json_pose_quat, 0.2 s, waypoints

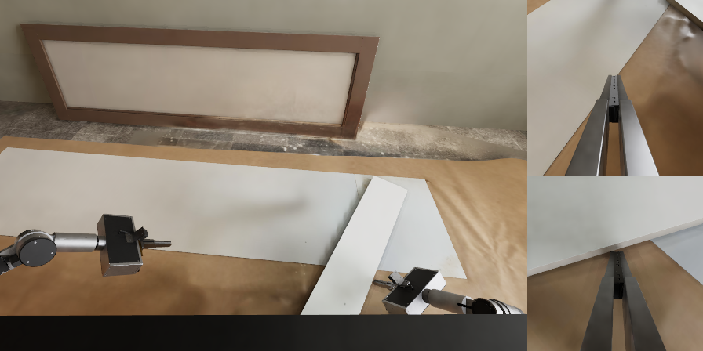R 423 -371 19, 47 33 -82, 59 -80 1, 0. L 490 293 164, 33 -63 -70, -88 -47 0, 0. Base. Camera 143 -2 865, 66 0 -75, 0 -100 0
{"right": {"position": [0.423, -0.371, 0.019], "rotation": [0.089, -0.906, -0.299, -0.287], "gripper": 0.000}, "left": {"position": [0.490, 0.293, 0.164], "rotation": [0.200, 0.791, -0.476, 0.329], "gripper": 0.000}, "base": [0.000, 0.000, 0.000]}

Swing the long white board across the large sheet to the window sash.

{"right": {"position": [0.428, -0.352, 0.019], "rotation": [0.092, -0.903, -0.306, -0.286]}, "left": {"rotation": [0.199, 0.791, -0.476, 0.328]}, "base": [0.000, 0.000, -0.001]}
